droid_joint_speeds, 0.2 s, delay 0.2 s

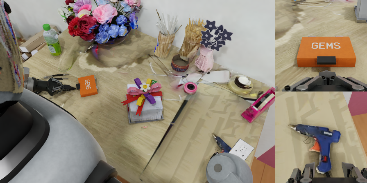R joints 58 -3 -130 133 112 -14 53, 347 -364 93, 48 -12 -87, -22 -98 1, 46. L joints 114 -31 -41 -88 -42 -16 38, 359 371 13, 65 -60 -47, -67 -74 0, 0. Camera -14 -225 848, 50 31 -81, 52 -85 0

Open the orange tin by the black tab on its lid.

[0.00, 0.03, -0.01, -0.01, 0.01, 0.02, -0.01, 0.53, -0.04, 0.04, 0.00, -0.10, -0.02, 0.16, -0.05, 1.00]
